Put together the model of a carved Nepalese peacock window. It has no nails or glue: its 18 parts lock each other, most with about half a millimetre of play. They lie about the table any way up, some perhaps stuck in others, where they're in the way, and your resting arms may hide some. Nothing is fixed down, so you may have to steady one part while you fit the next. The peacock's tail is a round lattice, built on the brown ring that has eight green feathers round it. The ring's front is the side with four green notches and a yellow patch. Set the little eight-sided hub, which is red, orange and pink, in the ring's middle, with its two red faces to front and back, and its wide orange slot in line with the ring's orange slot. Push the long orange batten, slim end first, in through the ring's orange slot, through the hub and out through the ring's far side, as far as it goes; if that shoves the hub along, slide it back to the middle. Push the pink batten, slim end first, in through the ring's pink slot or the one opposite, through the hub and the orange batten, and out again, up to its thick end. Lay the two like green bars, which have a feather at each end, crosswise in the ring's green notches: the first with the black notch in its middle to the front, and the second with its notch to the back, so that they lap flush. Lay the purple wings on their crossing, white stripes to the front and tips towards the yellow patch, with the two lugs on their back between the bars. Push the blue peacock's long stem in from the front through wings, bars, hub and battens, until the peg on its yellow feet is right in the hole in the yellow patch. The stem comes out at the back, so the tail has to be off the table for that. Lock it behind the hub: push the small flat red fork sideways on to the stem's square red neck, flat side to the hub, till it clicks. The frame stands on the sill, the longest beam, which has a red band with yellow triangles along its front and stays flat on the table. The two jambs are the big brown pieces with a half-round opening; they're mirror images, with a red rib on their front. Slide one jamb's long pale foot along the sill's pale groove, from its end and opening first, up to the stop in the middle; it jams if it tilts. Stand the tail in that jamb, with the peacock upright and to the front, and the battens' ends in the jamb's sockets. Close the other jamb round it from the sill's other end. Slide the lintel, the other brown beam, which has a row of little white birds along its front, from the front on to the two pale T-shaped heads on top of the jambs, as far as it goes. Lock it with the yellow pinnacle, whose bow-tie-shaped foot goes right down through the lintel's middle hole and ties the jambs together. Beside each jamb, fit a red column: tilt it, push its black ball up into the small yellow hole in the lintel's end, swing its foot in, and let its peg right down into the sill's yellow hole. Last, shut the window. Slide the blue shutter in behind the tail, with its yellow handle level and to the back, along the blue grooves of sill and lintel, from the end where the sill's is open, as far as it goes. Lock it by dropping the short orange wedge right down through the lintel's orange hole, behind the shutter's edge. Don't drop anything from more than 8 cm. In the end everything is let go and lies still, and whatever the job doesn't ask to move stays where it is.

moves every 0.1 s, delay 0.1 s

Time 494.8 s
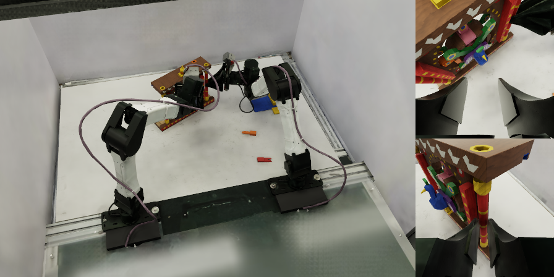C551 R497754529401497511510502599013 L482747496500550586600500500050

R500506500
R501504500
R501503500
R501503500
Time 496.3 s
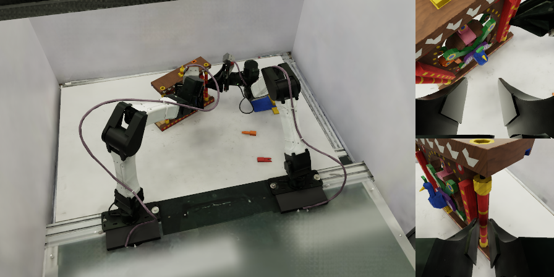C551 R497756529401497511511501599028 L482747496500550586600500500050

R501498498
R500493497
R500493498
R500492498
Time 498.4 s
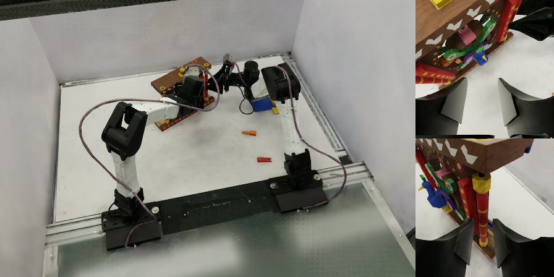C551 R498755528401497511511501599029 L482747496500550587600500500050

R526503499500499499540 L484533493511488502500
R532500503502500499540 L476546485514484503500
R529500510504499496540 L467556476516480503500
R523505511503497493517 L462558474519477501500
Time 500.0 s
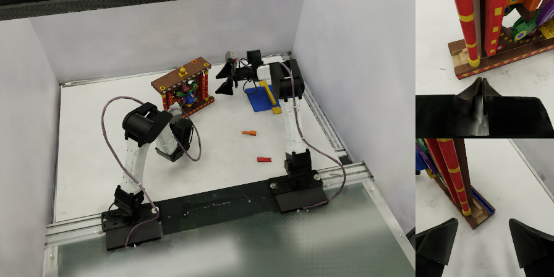C551 R508765538402520502502498600084 L461779490469525592595497532000

R499522505496499495500 L495511499498500502500
R499518503497499496500 L496508499
R499516502497500497500 L498503499
R498514503
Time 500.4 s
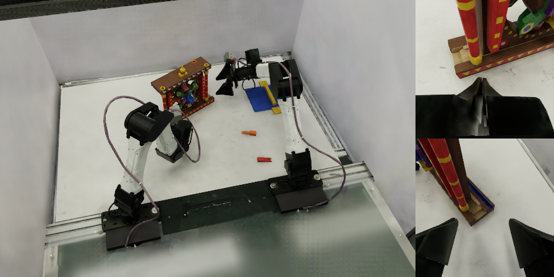C551 R508768539403525501501499600084 L460781490469526592595500532000

R497512504
R497511504
R497510503
R498508501
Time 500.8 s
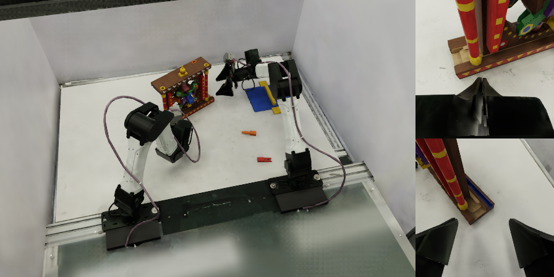C551 R508770539403526501501501600084 L460781490469525592595499532000

R499503501
hold
R500497501
R500498500
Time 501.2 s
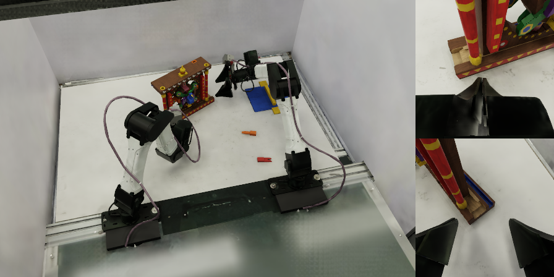C551 R508771539404526500501502600084 L460781490469525592595499532000

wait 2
L497501501
L495501504
L493501506
L493500507
L494500508
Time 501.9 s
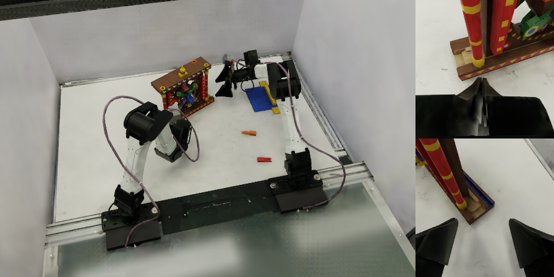C551 R508771540404526500501501600084 L458781490468526591594500533000

L495500509
L494500511
L493500513
L491500516
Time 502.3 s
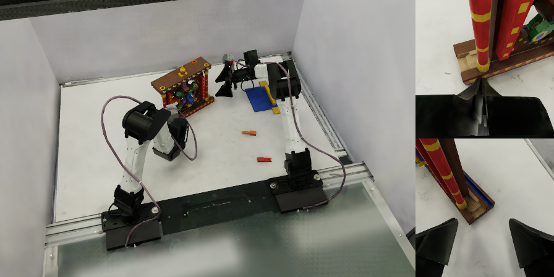C551 R508771540404526500501501600084 L456782492469527591595500532000

L487498519
L483497521
L480496523502497500500
L478496525502496501500
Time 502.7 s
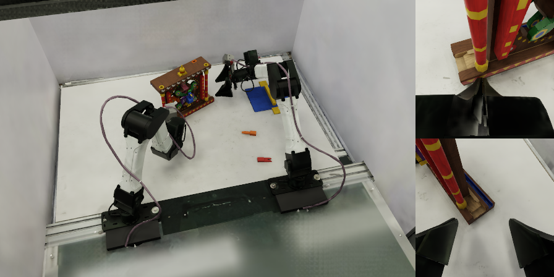C551 R508771540404526501501501600084 L455782494472528592596500529000

L477496527502496501500
L476496528502496501500
L476495529502497501500
L476495530501497501500
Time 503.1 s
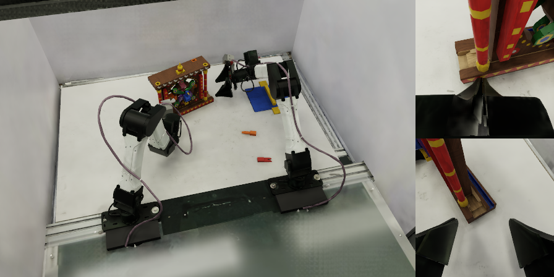C551 R508771539404526501501501600084 L450782499471527592595499530000

L477496531501497501500
L478495532
L480497532
L481498531
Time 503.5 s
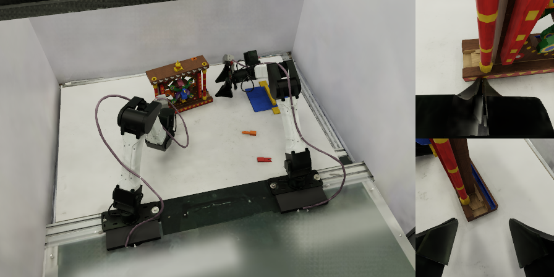C551 R508771539404526500501501600084 L445781506470527592595499532000

L482499531
L483500531
L483502531
L484501532
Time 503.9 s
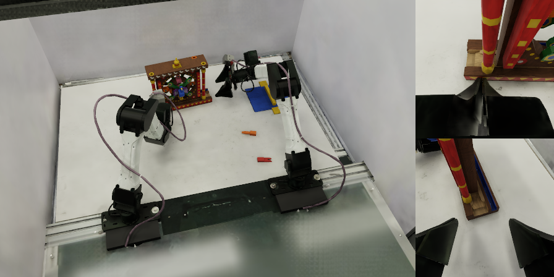C551 R508771539404526500501501600084 L441781513469526591595499532000

L500500500500500500500
L500500500500500500500
L502501492
L501499496
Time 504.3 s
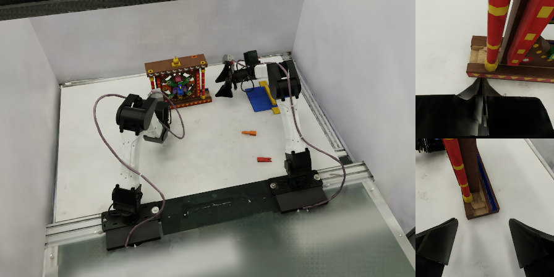C551 R508771539404526500501501600084 L440782514468526591594500533000

L502499497
L503499497
L503499497
L503499497
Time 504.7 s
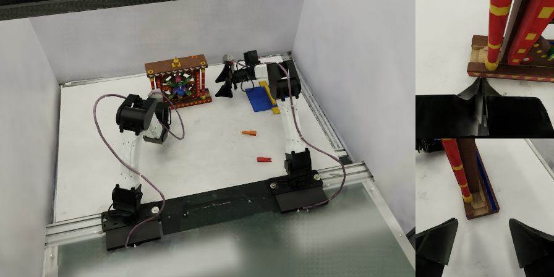C551 R508771539404526500501501600084 L439782513469526591594499533000

L502499497
L501499498
hold
hold
hold
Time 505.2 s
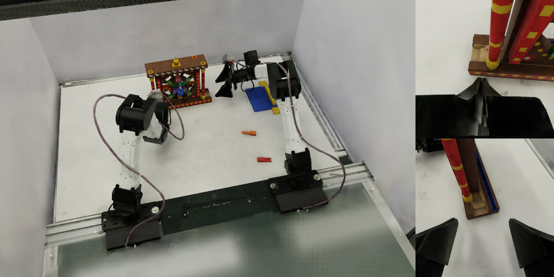C551 R508771539404526500501501600084 L439782513468527591594500533000

hold
hold
hold
hold
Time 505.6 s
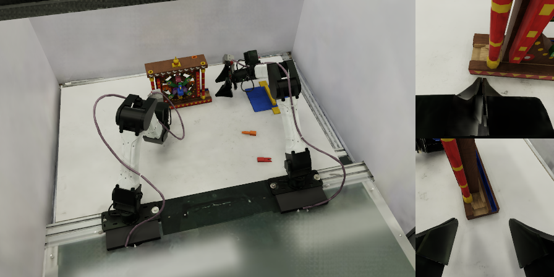C551 R508771539404526501501501600084 L439782513468527591594501533000

hold
L500498503
L498497506
L497496508
L496495510
L496495513
L496494515
L493495516
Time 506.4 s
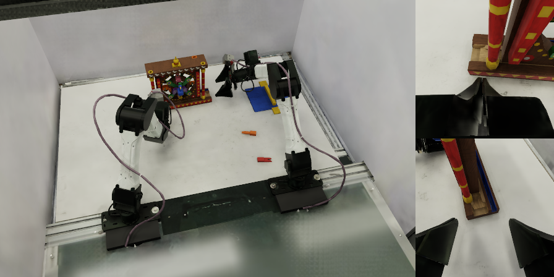C551 R508771539404526501501501600084 L439782513468528590594501533000

L491495518
L490496518
L490497519
L488497522
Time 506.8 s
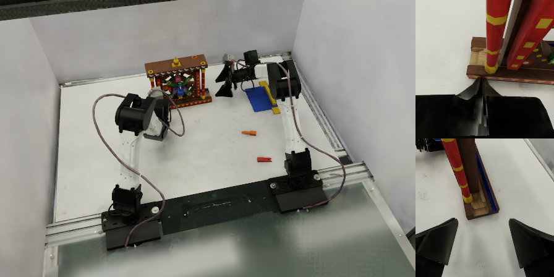C551 R508771539404526501501501600084 L439782515468529590594501533000

L488496525503500500500
L487497527504500499500
L487498527504500499500
L486499526504500499500
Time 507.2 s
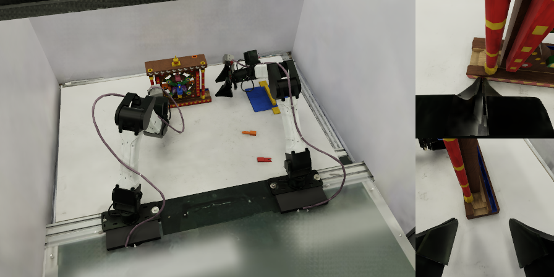C551 R508771539404526501501501600084 L438781518468529590594501533000

L486500526504500500500
L487500525503500500500
L487501525503500500500
L488501521
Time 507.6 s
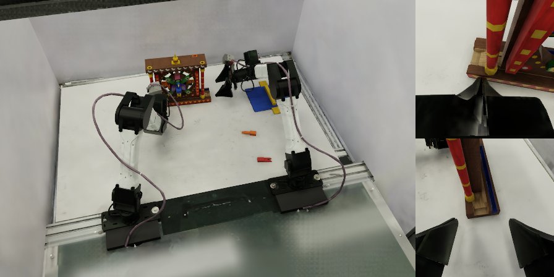C551 R508771539404526501501501600084 L437781522468529590594501533000

L488501520
L488502520
L489502519
L489503521
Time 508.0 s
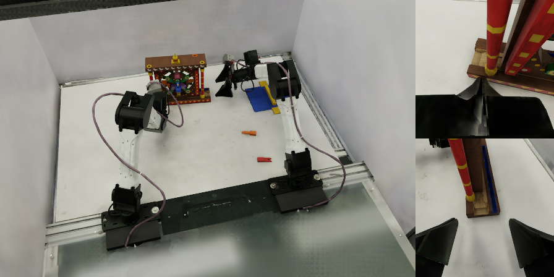C551 R508771539404526501501501600084 L437780524468529590594501533000

L489503521
L489503519
L490503517
L490503514
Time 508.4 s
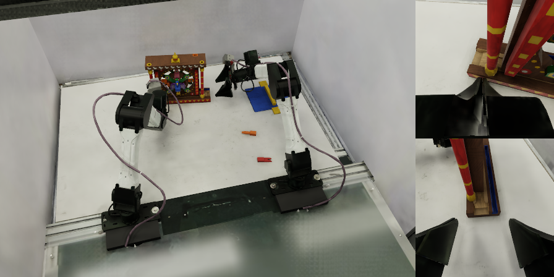C551 R508771539404526501501501600084 L436780526468528590594501533000

L490503513
L490503513
L490503513
L491503511
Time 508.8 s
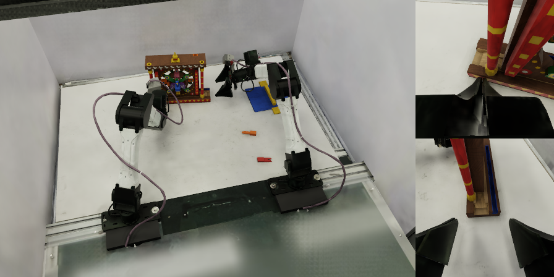C551 R508771539404526501501501600084 L436781527468529590594501533000

L492501509
L494499508
L494499508
L496496506503500500500
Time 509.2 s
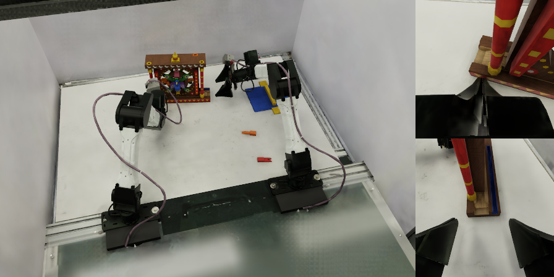C551 R508771539404526501501501600084 L435782528468529590594501533000

L497495504
L498495503
L498496502
L499496502
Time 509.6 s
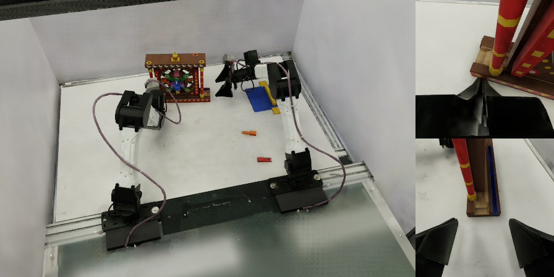C551 R508771539404526501501501600084 L434782529469528591595500532000

L499496502
L499496501
L499496501
L500496501
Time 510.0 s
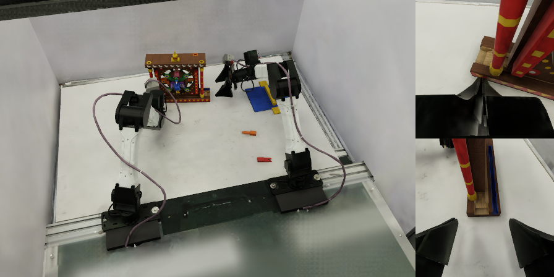C551 R508771539404526501501501600084 L434782529469528591595500532000

L500496501
L500497501
L500497501
L500497501
L500497501
L500497501
L500497501
R493507501500499500500 L501496494
R486515501500498500500 L503496487500500500500
R480521501500497500500 L506486478
R476528502500497500500 L509477468
R476532505 L514465462490508505540
R479532507 L520455462484516509540
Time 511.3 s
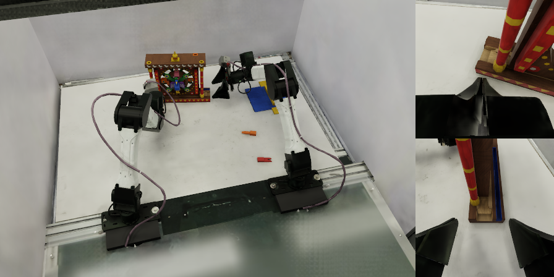C551 R502775537404526496497501600084 L433776525468525591594499533007

R484525509 L521466470475526513539
R486521511 L521489473467535517508
R488521508 L519519475462537517505
R491520507 L514534475461537516500
